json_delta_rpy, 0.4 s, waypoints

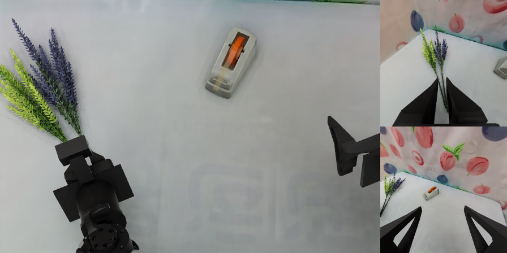R 404 -235 239, 87 28 -40, 31 -95 1, 89. L 399 171 116, 80 26 -54, 32 -95 2, 17. Camera 156 20 1001, 30 -2 -95, -6 -100 0

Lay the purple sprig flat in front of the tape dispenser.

{"right": {"position": {"x": -0.1, "y": 0.3, "z": 0.2}, "rotation": {"roll": 0.1, "pitch": 0.0, "yaw": 0.1}}, "left": {"position": {"x": 0.7, "y": -5.5, "z": -16.5}, "rotation": {"roll": 0.2, "pitch": 1.3, "yaw": 1.8}, "grip": 0.21}}
